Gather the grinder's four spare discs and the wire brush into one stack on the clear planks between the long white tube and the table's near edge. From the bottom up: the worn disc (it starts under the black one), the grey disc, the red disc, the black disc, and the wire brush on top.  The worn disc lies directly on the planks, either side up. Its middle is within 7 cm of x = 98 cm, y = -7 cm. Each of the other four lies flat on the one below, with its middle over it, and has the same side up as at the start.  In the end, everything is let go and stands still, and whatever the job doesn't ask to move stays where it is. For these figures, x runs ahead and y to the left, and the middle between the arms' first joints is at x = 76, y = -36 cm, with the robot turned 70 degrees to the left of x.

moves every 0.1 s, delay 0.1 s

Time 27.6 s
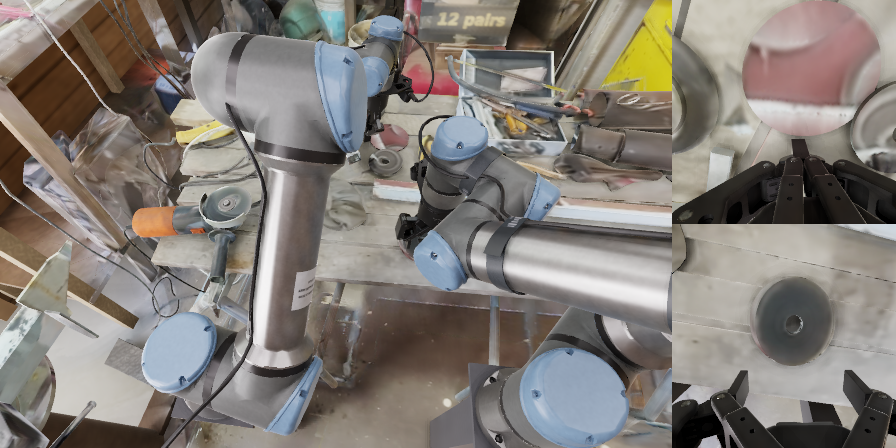C557 R542676348500600500600500505087 L512688444487599495535500406001

L500493501
L500495501
L500497501
L500497501
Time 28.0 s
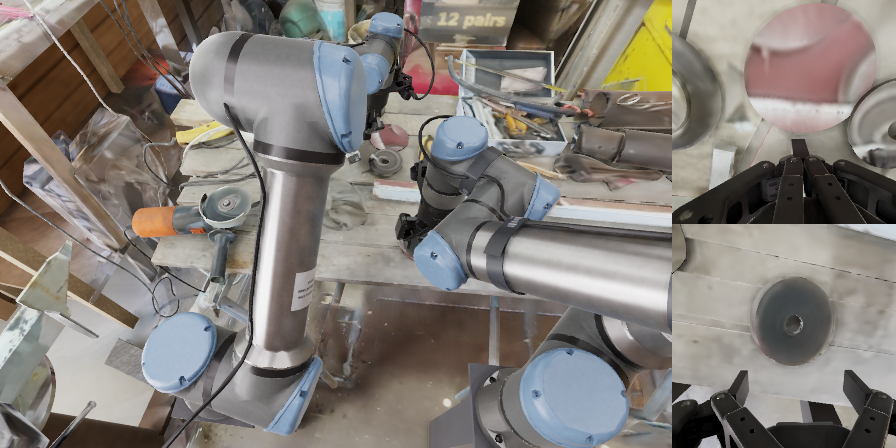C557 R542676348500600500600500505087 L512687444487599495535500406001

L500498501
hold
hold
hold
L500497501500500500540
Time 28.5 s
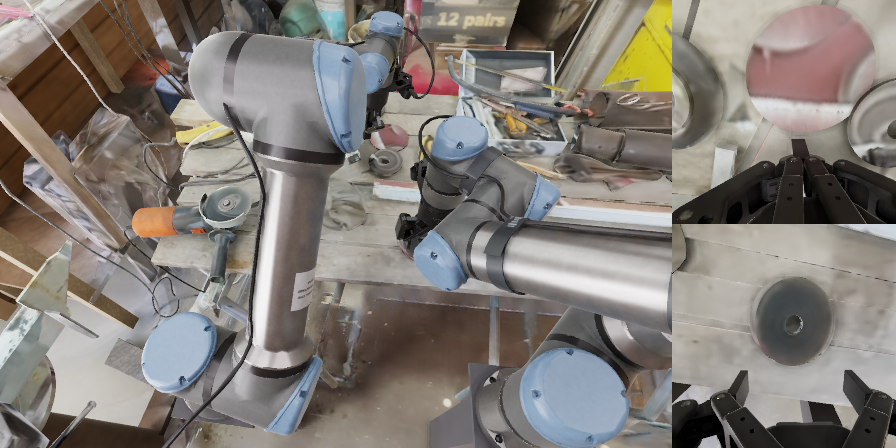C557 R542676348500600500600500505087 L512686444487599495535500406001

L501494501500500500540
L501489500500499500540
L502487499500498500540
L505482495501489500540
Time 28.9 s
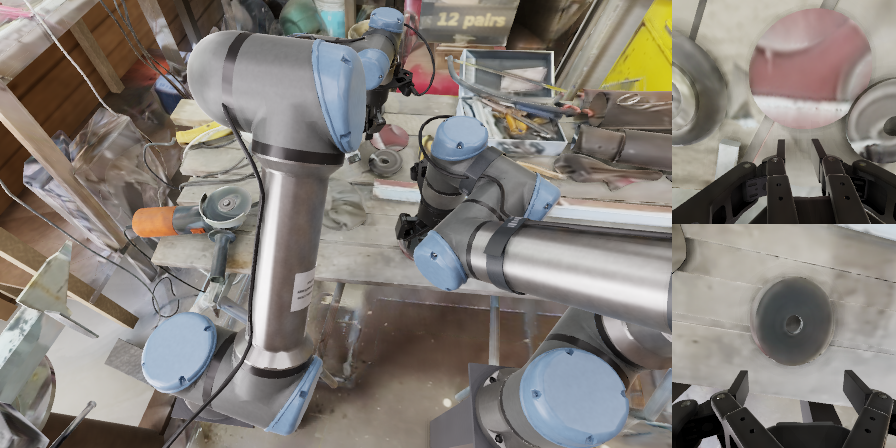C557 R542676348500600500600500505087 L512684444487599495535500406033

L508479492503481500540
L511483486505468500536
L513490483505462499523
L516498479506452499510
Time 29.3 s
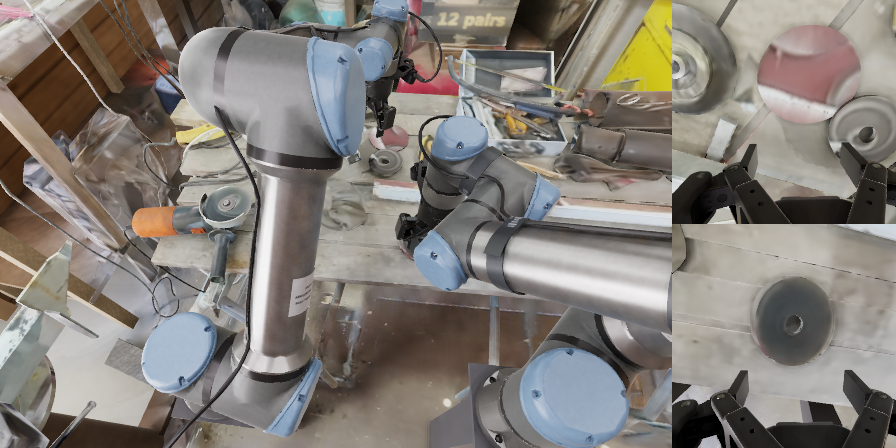C557 R542676348500600500600500505087 L515677441489599496560504420082

L518499477506448499500
L519501475506443499500
L519501474506441498500
L519501474505440498500
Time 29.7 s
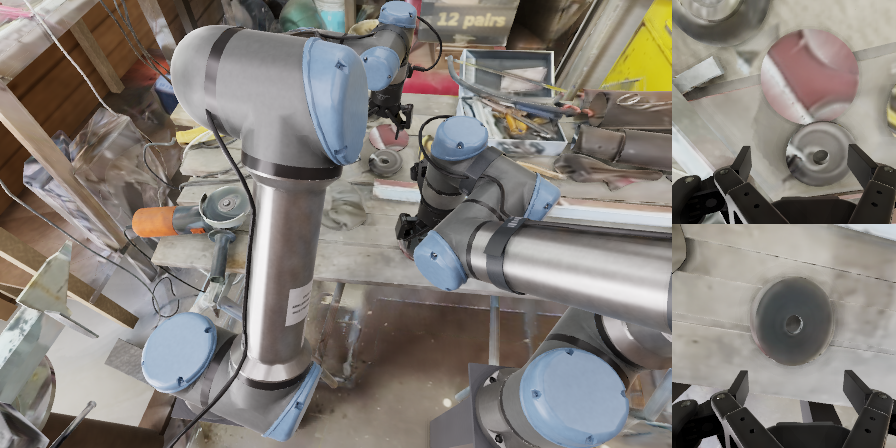C557 R542676348500600500600500505087 L521676433493600497597507476088

L520500474504441498500
L519500476503444497500
L517501477503447497500
L514501480502455498500
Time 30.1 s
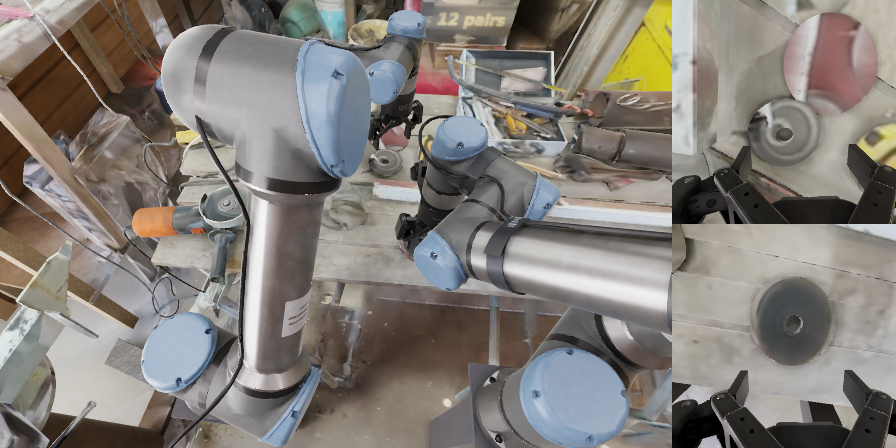C557 R542676348500600500600500505087 L529676423498600499583502555088

L513501482501461498500
L510501487501473499500
L507501491501481499500
L503501496500492500500
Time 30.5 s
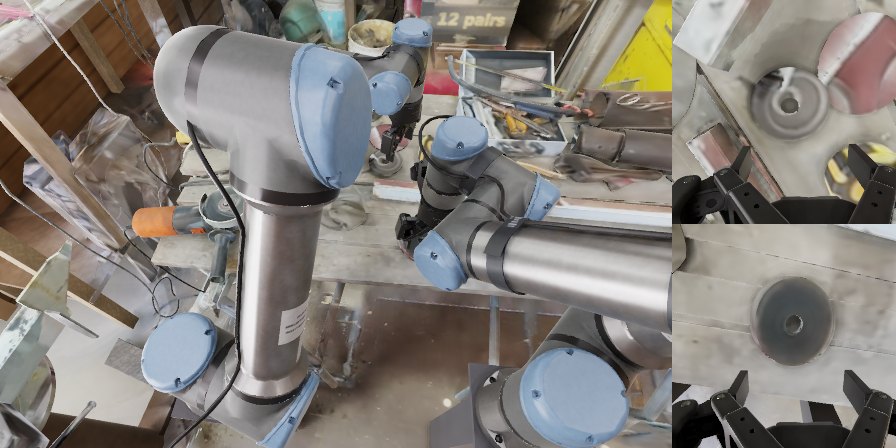C557 R542676348500600500600500505087 L532676419500600500557500582088

L501501498500497500500
hold
hold
hold
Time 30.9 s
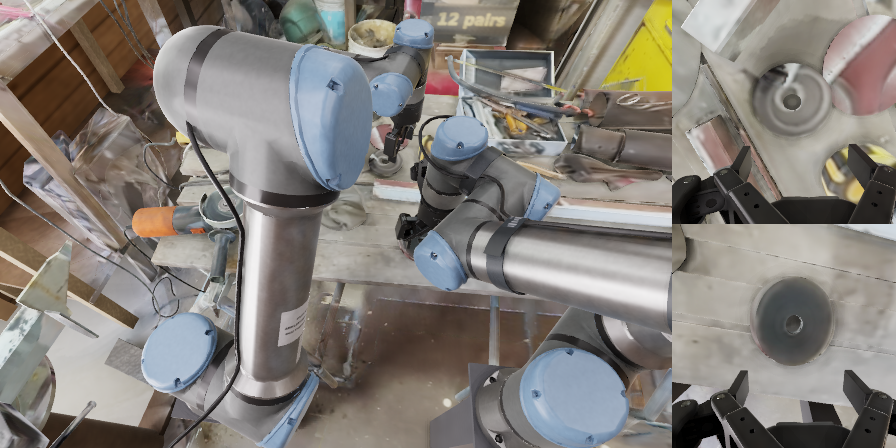C557 R542676348500600500600500505087 L533676418500600500553500585088

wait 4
R499507501500504500500 L499508500
R499514503500507500500 L497516500
R500526502500507500500 L497529500
R501532501500503500500 L498536500
R501530500 L499534500
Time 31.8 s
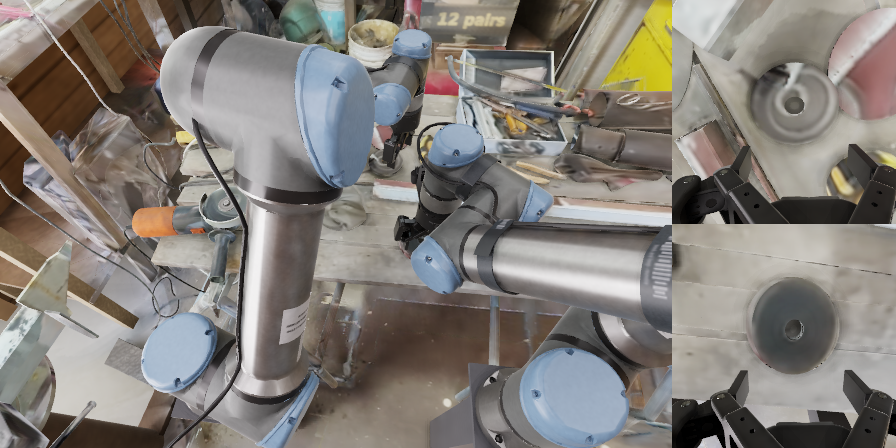C557 R541682349500600500600500499087 L533683418500600501553500585088

R500524500 L499527500
R500513500 L500516500
R500508500 L500509500
R500503501 L500504500
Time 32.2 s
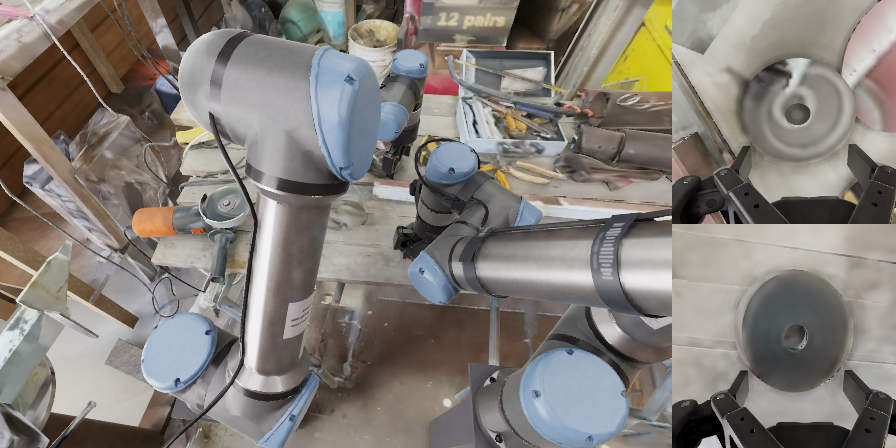C557 R541689349500600500600500499087 L533691418500600500553500585088

R500503500 L499503500
R501502500 L499503500
L499503500
L500503500
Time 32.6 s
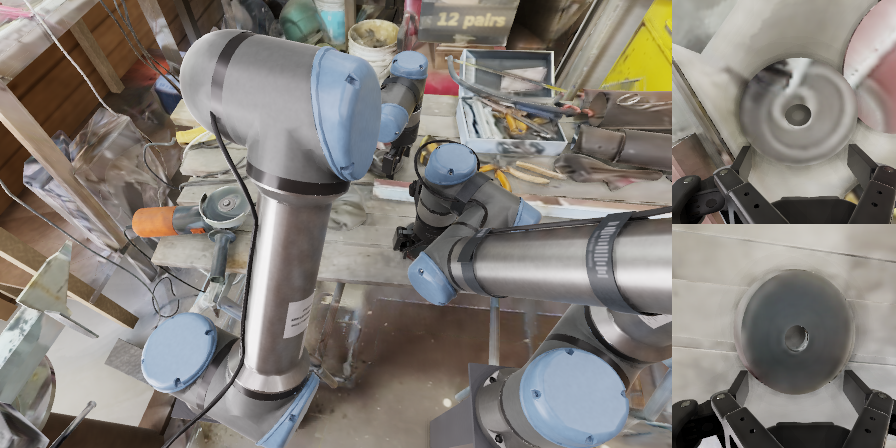C557 R541690349500600500600500499087 L533692418500600500553500585088

L500502500
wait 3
R500501500
R500501501 L499500500
R500500502 L498500501
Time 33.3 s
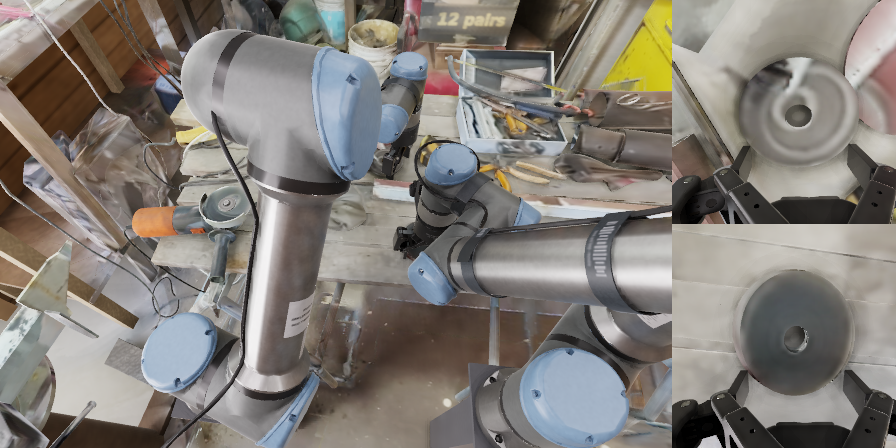C557 R542691349500600500600500499087 L532693418500600500553500585088

R500500504 L496500502
R499500506 L495500503
R499500506 L495500503
R499499506 L496500503
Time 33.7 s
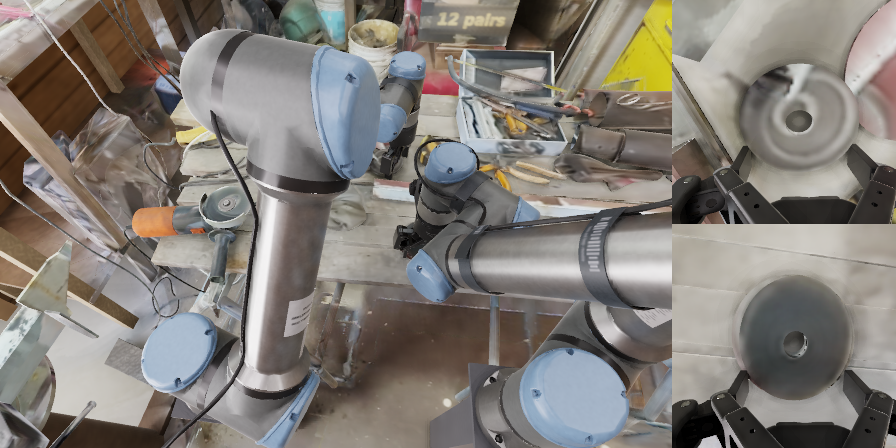C557 R542691350500600499600500499087 L531693418500600500553500585088

R500500504 L496500502
R500500502 L498500501
hold
hold
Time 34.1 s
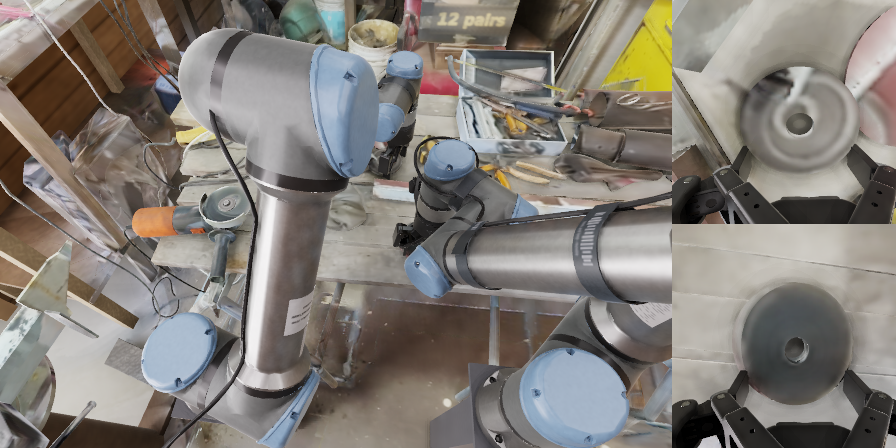C557 R542691351500600500600500499087 L530693419500600500553500585088

L499500501
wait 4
R500500500500500500490 L500500500500500500490
R500500500500500500490 L500500500500500500490
R500500500500500500491 L500500500500500500490
R500500500500500500492
R500500500500500500492
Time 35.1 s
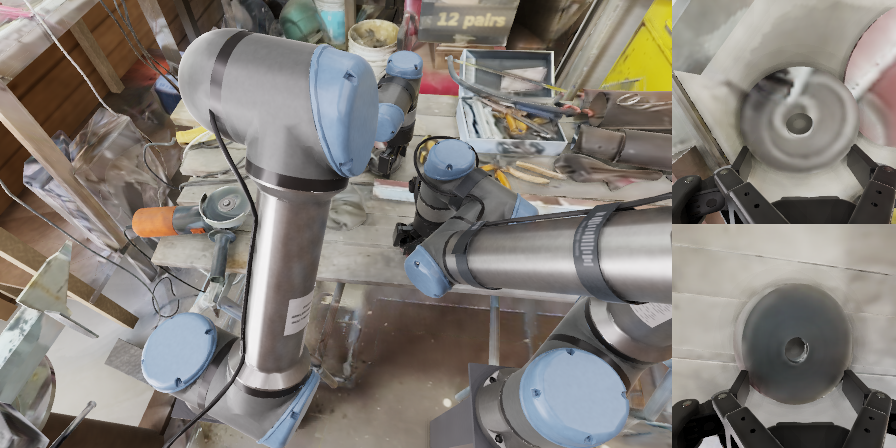C557 R542690351500600500600500499086 L530693419500600500553500585087

R500501500500500500492
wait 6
R500497500 L500497500
R500494500 L500494500
R500488500 L500488500
R500486500 L501483501
R500486500 L501483501
R500489500 L501486501
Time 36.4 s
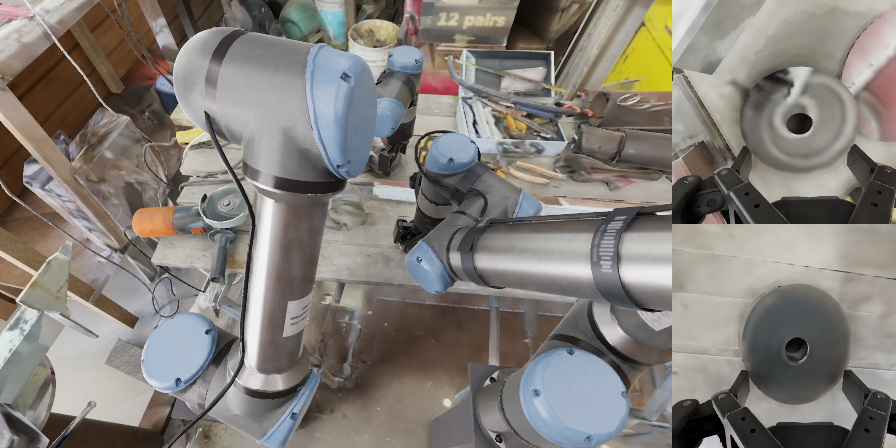C557 R542686351500600500600500499086 L530689419500600500553500585087

R500494500 L501492501
R500498501 L501495501
L501498500
L501498500
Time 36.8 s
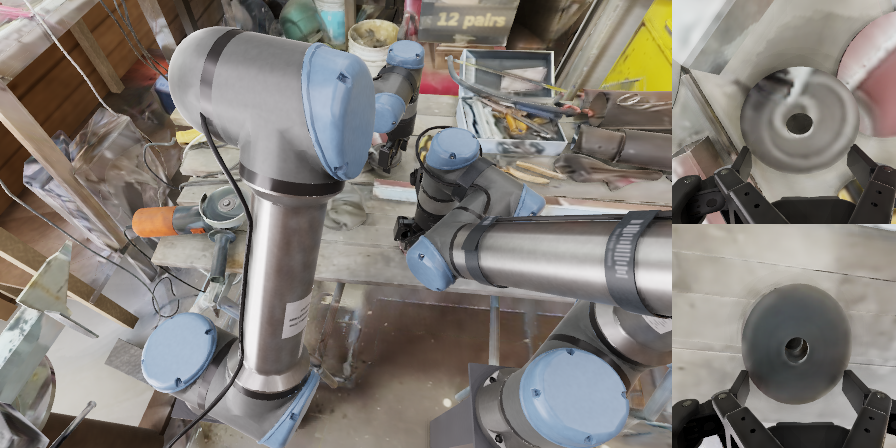C557 R542684351500600500600500499086 L530687419500600500553500585087

hold
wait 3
R506494499500501500490 L500493500
R513488499500503500490 L500487500
R528480498500505500490 L500478498
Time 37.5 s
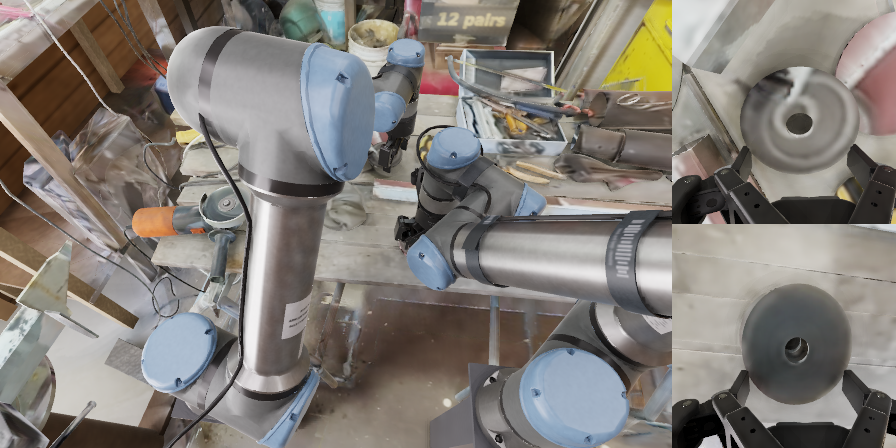C557 R543683351500600500600500498086 L530686419500600500553500585087

R539476497500507500490 L501476496
R551480496500509500490 L505481481
R556486496500510500490 L509490469
R559495496500510500490 L513498449
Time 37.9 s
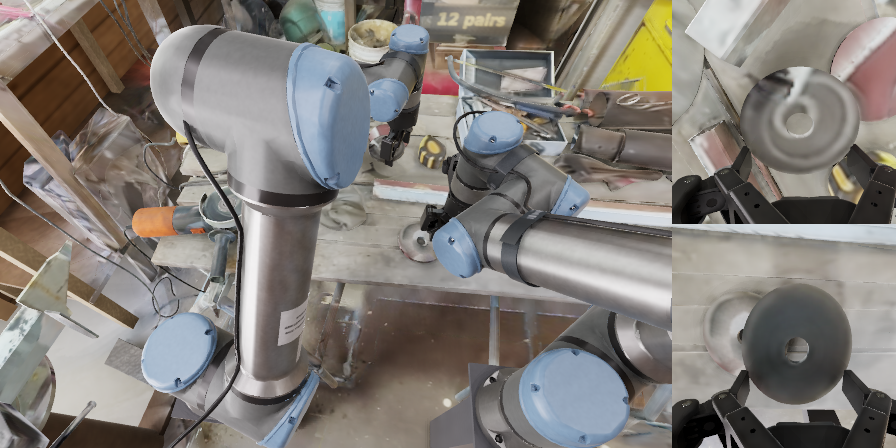C557 R560675351500600500599500487086 L532678413500600500553500585087

R560498495500510500490 L515500441
R555501495500510500490 L518501429
R550501495499509500490 L519500426
R535501497499506500490 L520500424
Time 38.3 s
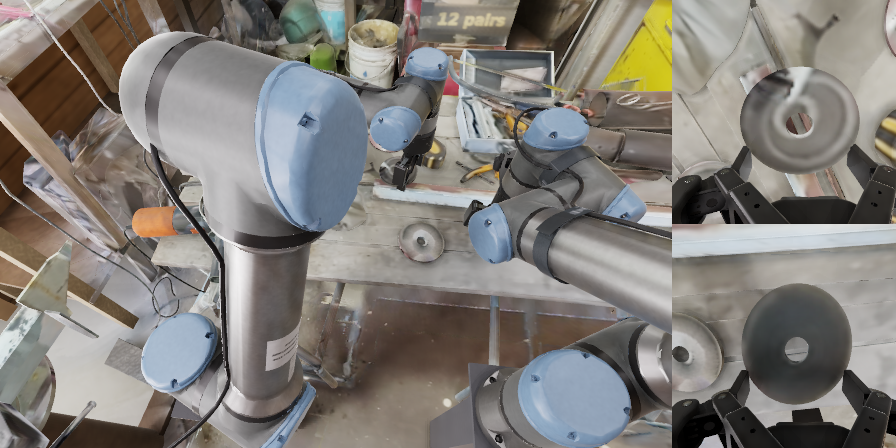C557 R579675350500600500597500476086 L537678393500600500553500585087

R525500498500504500490 L519500425
R511500499 L518506432
R505500499 L516512438
L512523454
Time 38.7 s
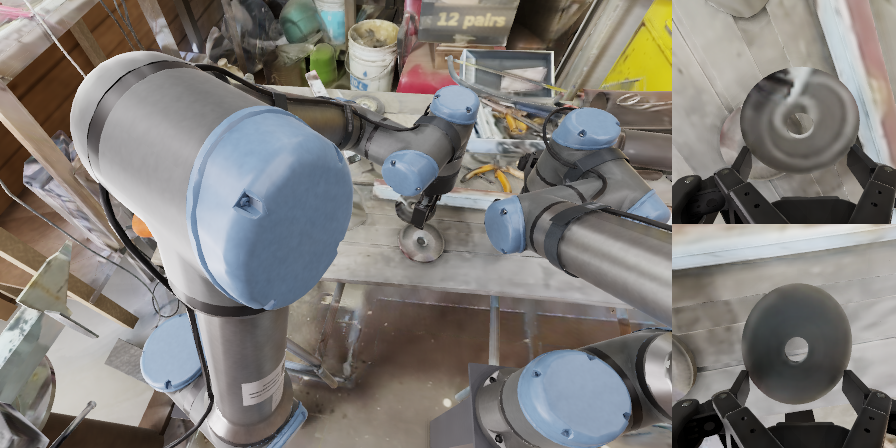C557 R587675349500600500596500471086 L545679367500600500553500585087

L508529465
L504529483
L501525492
L499515499
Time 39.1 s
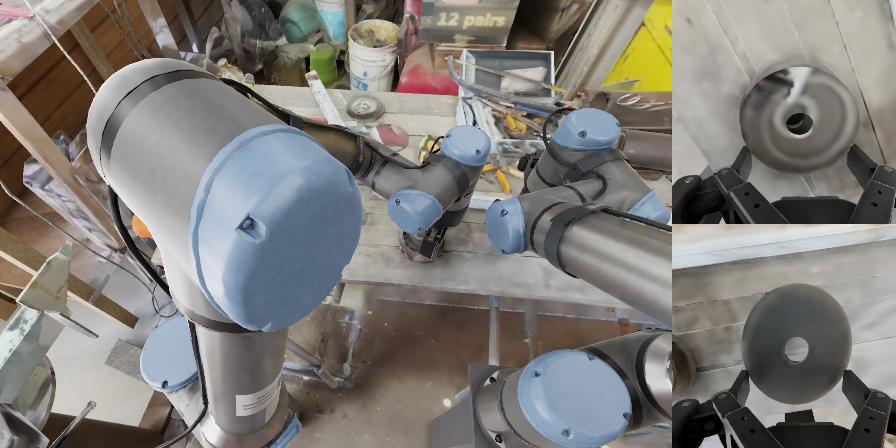C557 R587675349500600500596500471086 L548687355500600501553499585087

L499508499
L499502499
L499502499
L499502499
L499502500
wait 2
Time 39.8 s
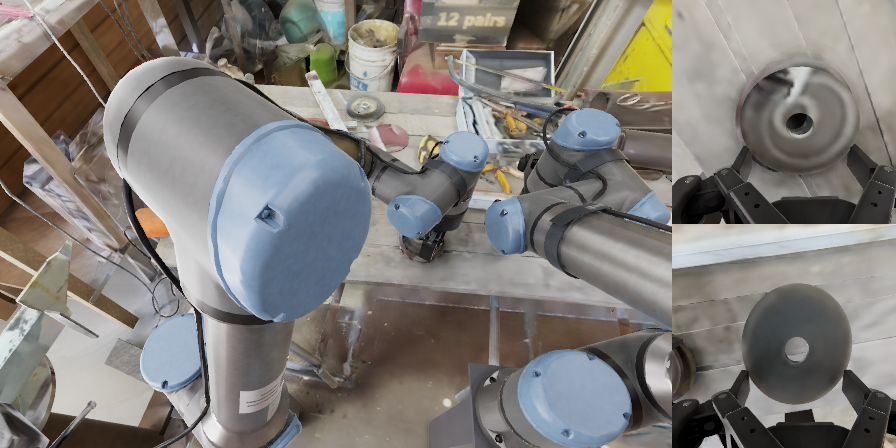C557 R587675349500600500596500471086 L548690355500600501553500585087

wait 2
L501500499500500500514
L503500498
L505499498
L506497499
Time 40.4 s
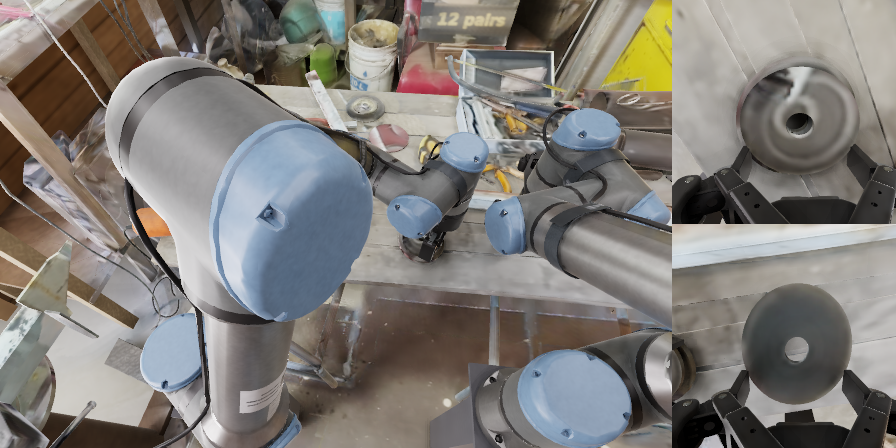C557 R587675349500600500596500471086 L548690355500600500553500585087

R497500504 L500485510500499500500
R494500509 L494475520500498500500
R486499521500502500490 L486462537500496500500
R481499529 L482459546500496499500
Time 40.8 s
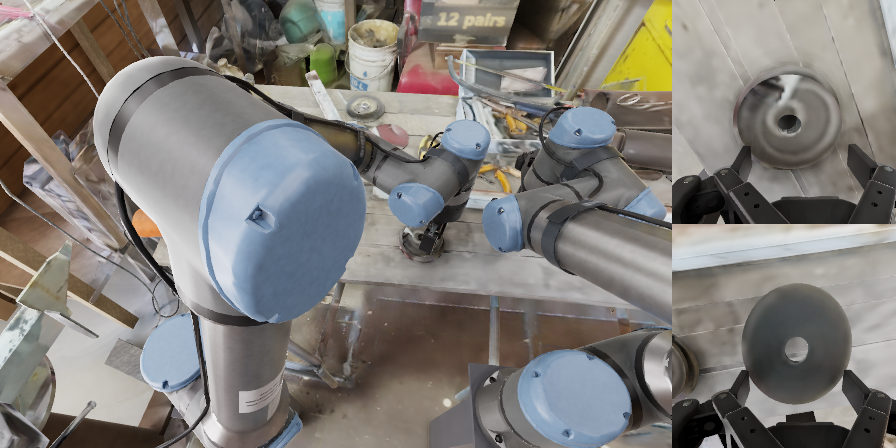C557 R586675351500600500596500471086 L547685359499600500552501586088

R473499540500504500490 L477461560501495499500
R470500546500504500490 L474466566501494499500
R464500555500505500490 L470479576501493500500
R462500558500505500490 L467490580500493500500
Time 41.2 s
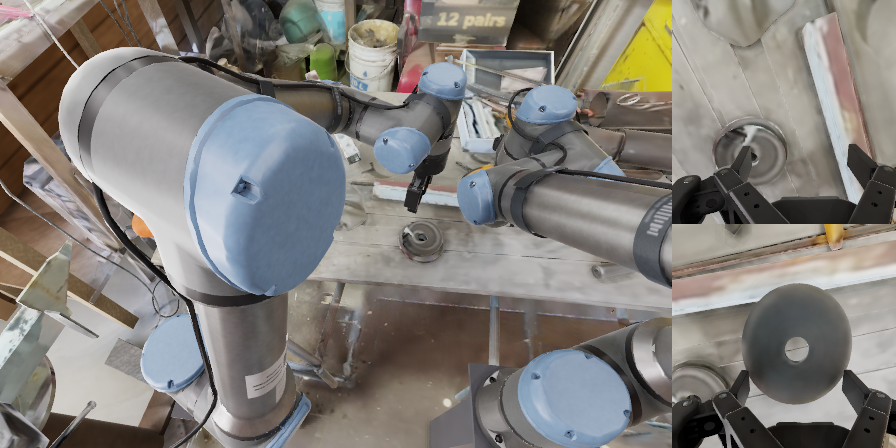C557 R576675365500600500594500466086 L538672381500600500546500589088

R458500563500505500490 L464499586500493500500
R457500566500505500490 L463499588500492500500
R455501568500505500490 L463500591500492500500
R454501569500506500490 L463500591500492500500
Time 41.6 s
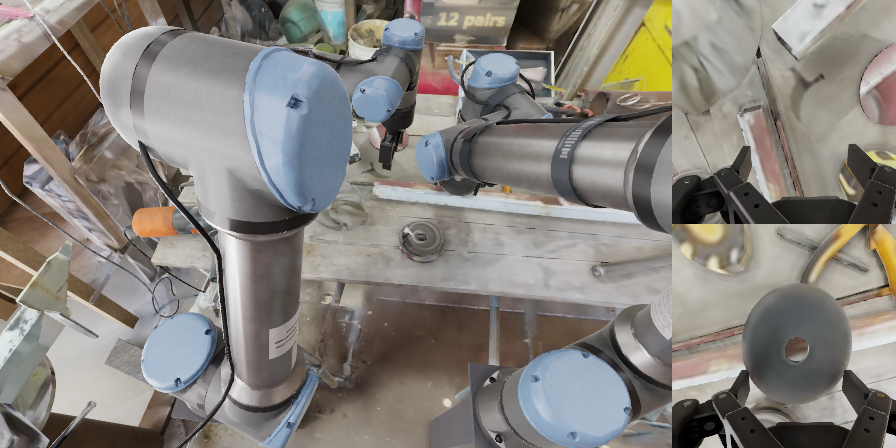C557 R560675388500600500592500461086 L525670412500600500537500593088

R454501568500506500490 L463500590500492500500
R455501567500506500490 L463500588500492500500
R458501563500505500490 L465500584500492500500
R460501560500505500490 L466500581500493500500
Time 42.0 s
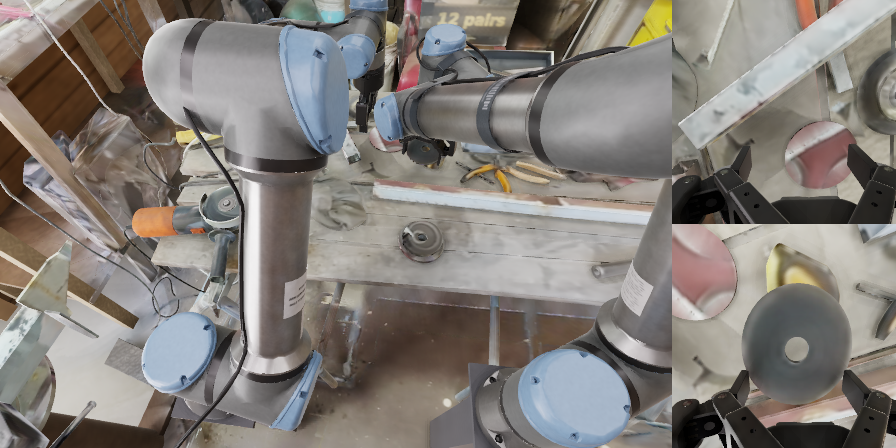C557 R543675413500600500589500454086 L511670445500600500527500596088

R464505554499504500490 L470500572500494500500
R467509550499504500490 L472501566500494500500
R473520541500503500490 L478503554500495500500
R477526534500503500490 L480504547500496500500
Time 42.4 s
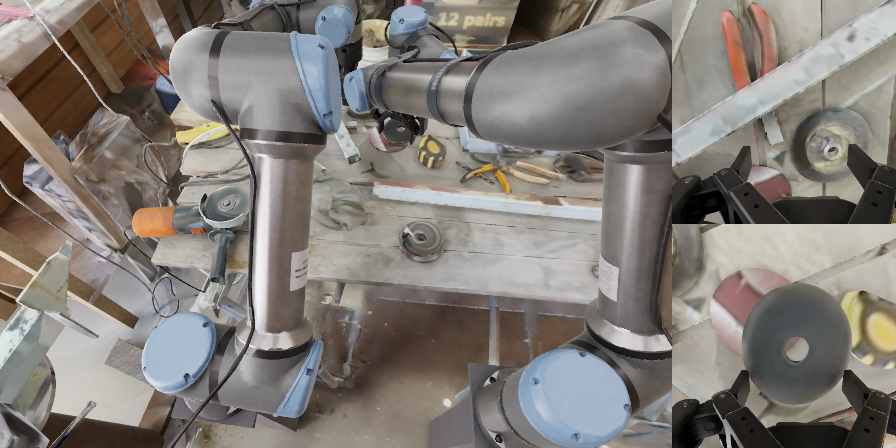C557 R530677433500600499586500449086 L500670471500600500519500598088

R485532522 L487508532
R490531515 L490511523500498500500
R496526505 L496508510
R498519503 L498503504
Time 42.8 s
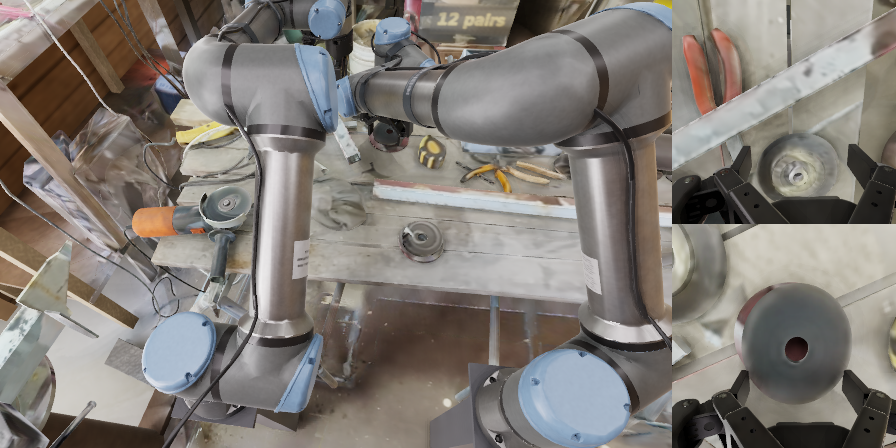C557 R525688441500600499585500448086 L495673482500600500516500599088

R499510500
R500506500
L501498501
L501498501
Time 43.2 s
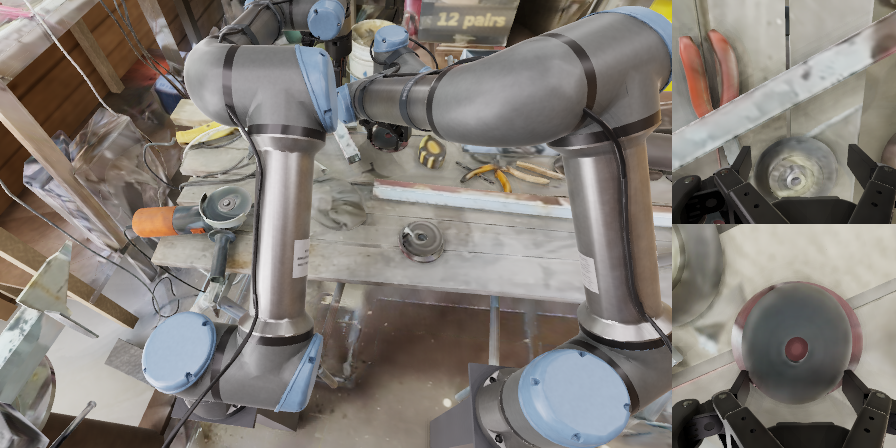C557 R525691441500600500585500448086 L495674483500600500516500599088

hold
hold
hold
hold
R499500499500501500514 L500505500502500511460
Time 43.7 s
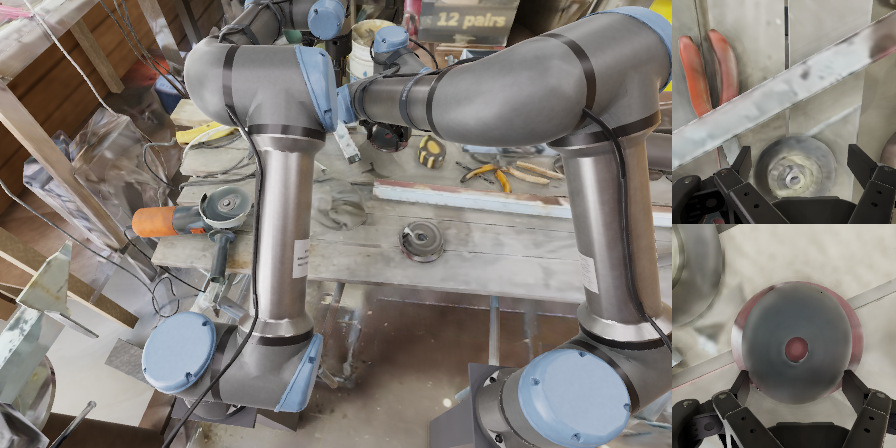C557 R525691441500600499585500448086 L495674483500600500516500599088

R498500497 L500510500504500522460
R497499495 L500520500503500520460
R497496495500501500500 L500527500501500510475
R502486496501511500500 L500532500500500502491
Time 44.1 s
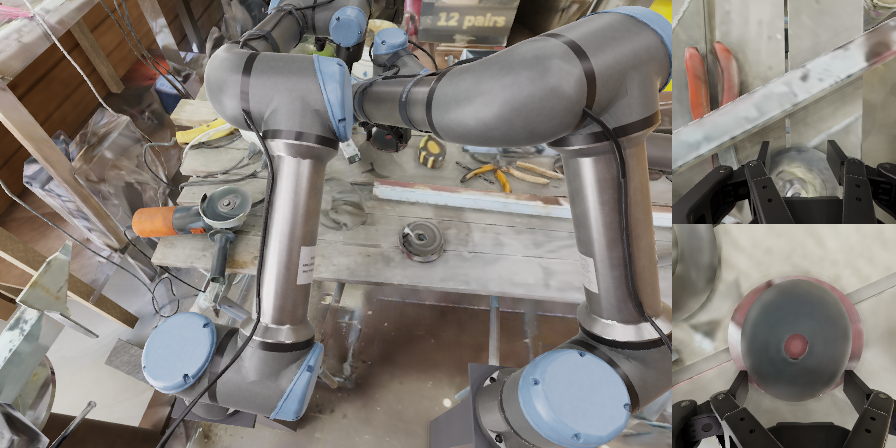C557 R524692440500600499584500447087 L495679483480598503515500599047

R508477497500521500500 L500534499
R516466498500534500500 L499527499
R521460499500542500500 L499521499
R524459498501551500500 L499511499
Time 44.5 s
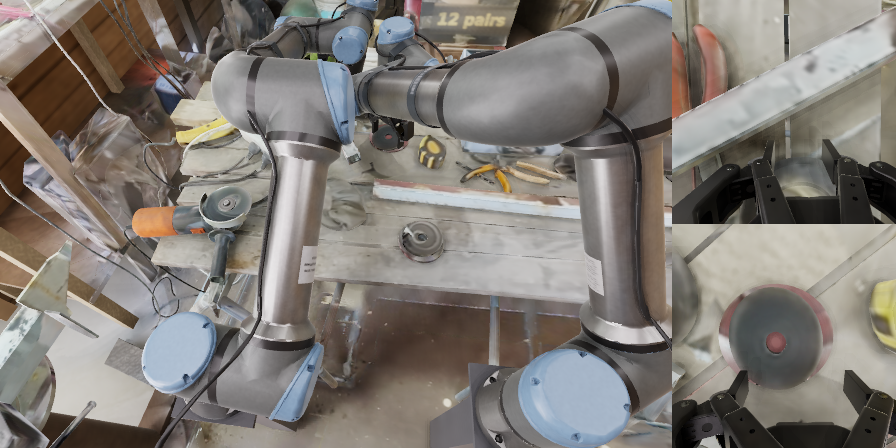C557 R528684439500600499565499424087 L495687483479598504516500599047

R526462498501554500500 L499507499
R528475497500555500500 L502503500
R528484497500554500500 L504503500
R525494497500549500500 L510502500
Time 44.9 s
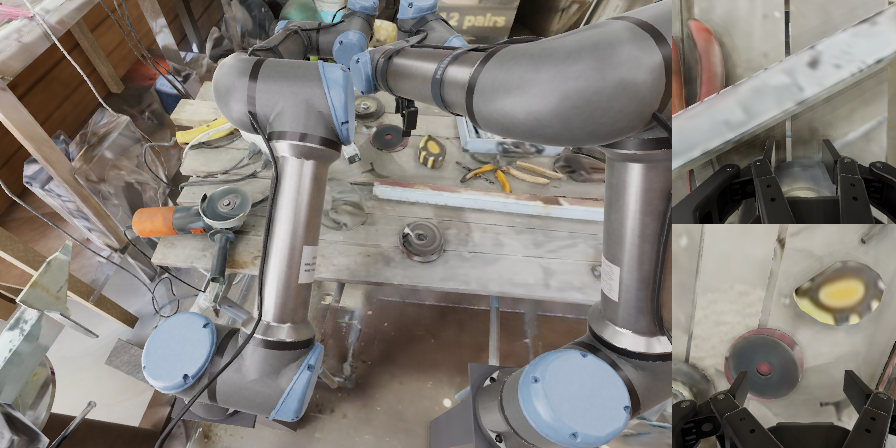C557 R537672438500600500502500400087 L495689483479598503516500599047

R522496498500544500500 L514501499
R516498499500532500500 L521501499500500498500
R512498499500523500500 L524501498499500497500
R505498499500510500500 L527502498499500495500
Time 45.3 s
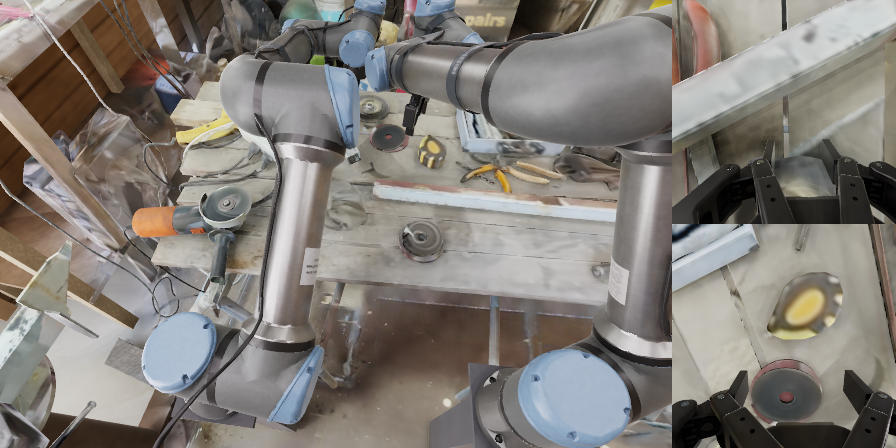C557 R545671437500600500453500412087 L501689483480598504516500599047

R502498500501504500500 L528502497499500494500
R500498501 L530503497499500491500
R500498501 L531502496498500490500
L531502496498500491500
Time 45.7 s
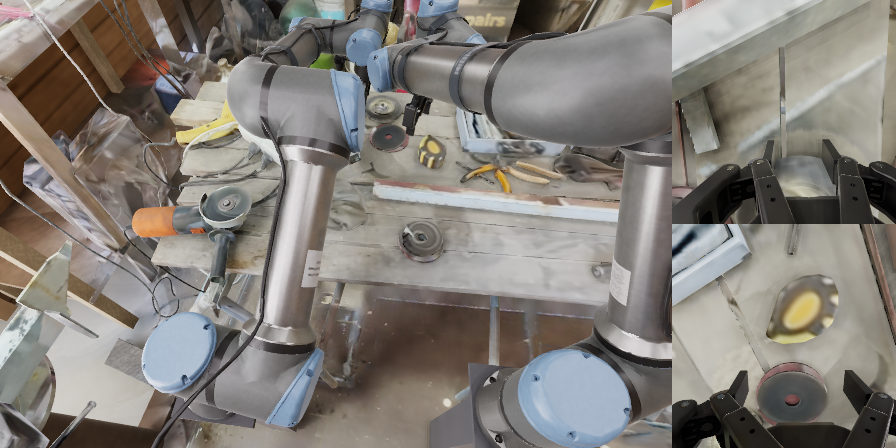C557 R546671437499600500447500415087 L511690482489599502515500599047

L530502494498500492500
L527502494499500494500
L525502494499500495500
L522501495
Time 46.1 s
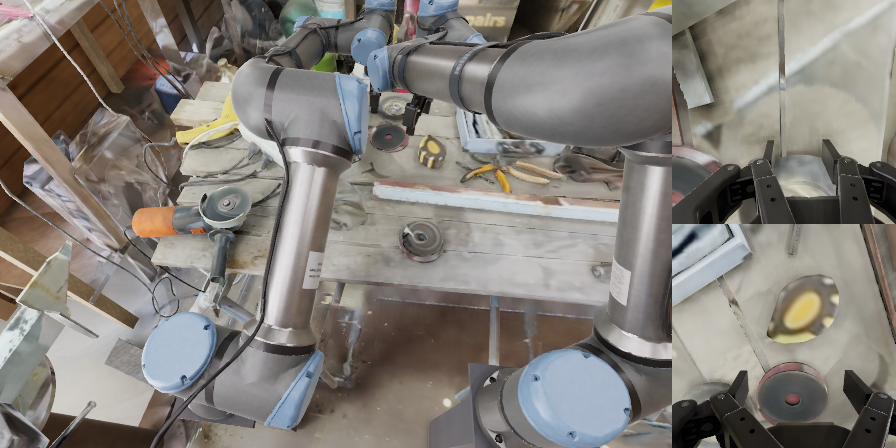C557 R546671437500600500447500415087 L522690480499600500515500599047

L520501495
L513501496
L509502497
L503501499
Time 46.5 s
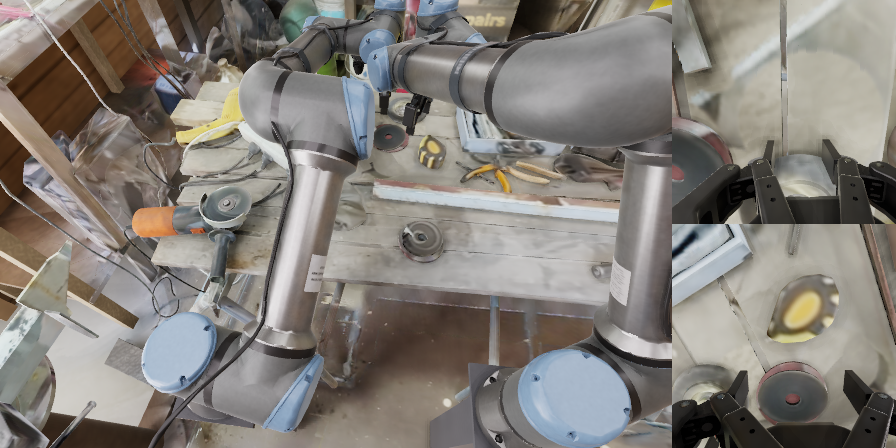C557 R546671437500600501447500415087 L528690478500600500515500599047

L500500500
L496498500
L493496499500501500500
L488485490500506500500
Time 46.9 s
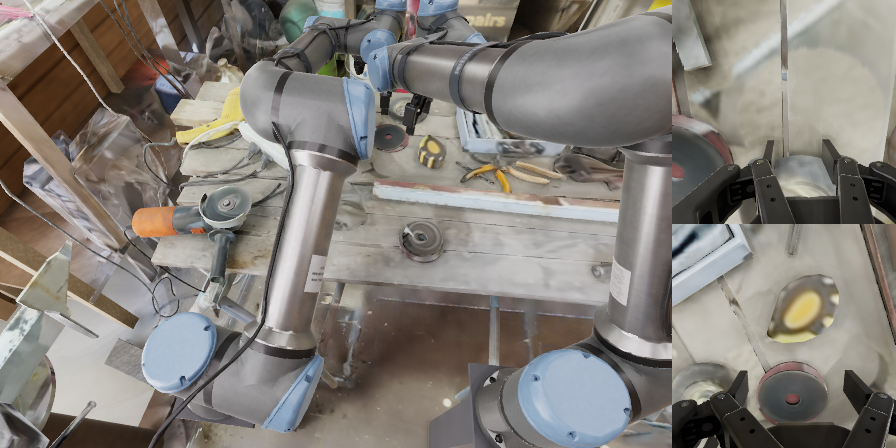C557 R546671437500600501447500415087 L528690478500600500516500599047

L485474482500511500500
L480464471500516500500
L477461466501519500500
L475462464501520500500
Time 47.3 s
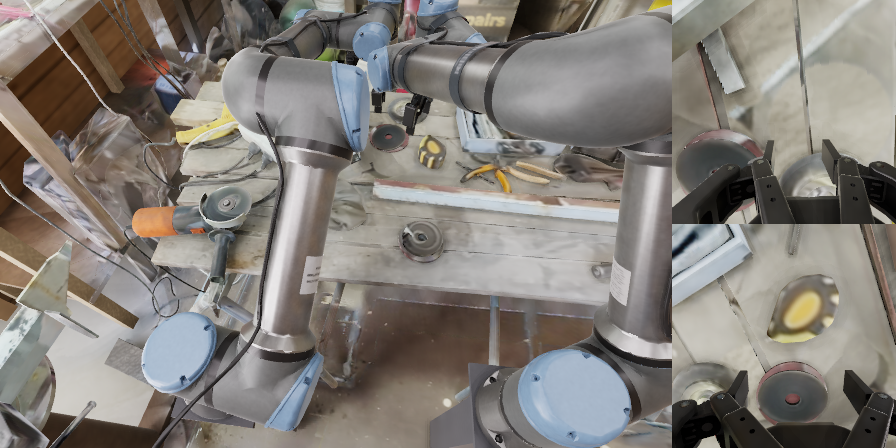C557 R546671437500600501447500415087 L522681470500600499530501595047

L476465466501519500500
L482478474500515500500
L486488480500511500500
L493497491500505500500
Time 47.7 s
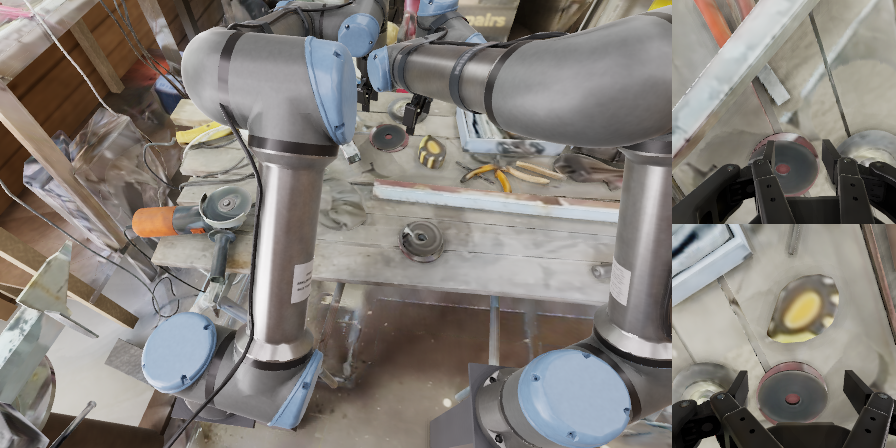C557 R546671437500600501447500415087 L515671458500600500552500586047

L496497496
L500498501
hold
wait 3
R497506501500500500460 L501505499
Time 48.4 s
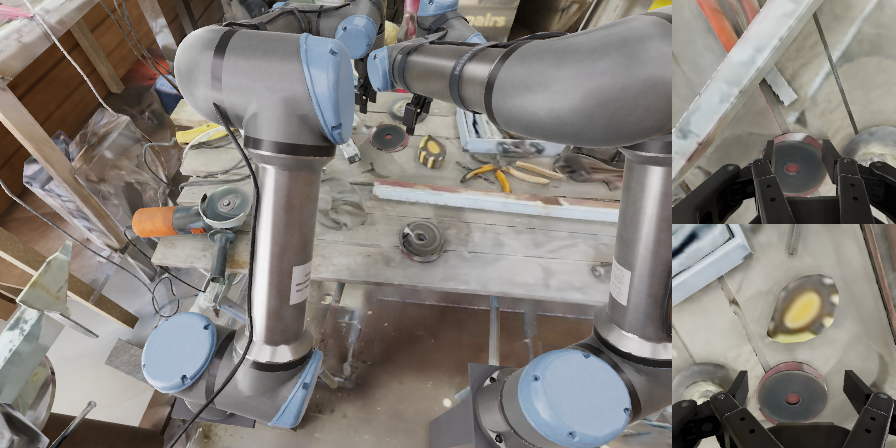C557 R546671437500600501447500415087 L514670457500600500553500585047

R494511503500500500460 L502512497
R495523503499500500460 L502525497
R498531501499500500460 L502536497
R500536500500500500460 L501542498
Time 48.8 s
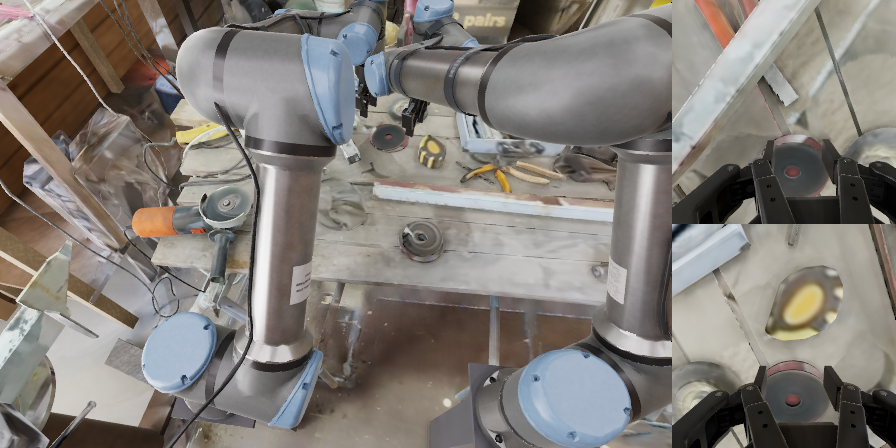C557 R544675438500600500447500415051 L514675457500600501553500585047

R500537499500500500460 L501542498
R500530499500500500463 L501533499
R500523499499500500479 L501526499
R501513499500500500493 L500515499
